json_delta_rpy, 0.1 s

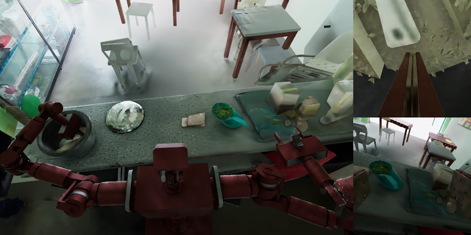R 177 -482 420, 94 1 -35, 12 -95 29, 74. L 406 572 90, -4 -26 -97, 99 -13 0, 0. Camera -178 -21 1124, 55 -1 -84, -5 -100 -2

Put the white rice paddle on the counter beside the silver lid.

{"right": {"grip": 0.99}, "left": {"grip": 0.54}}
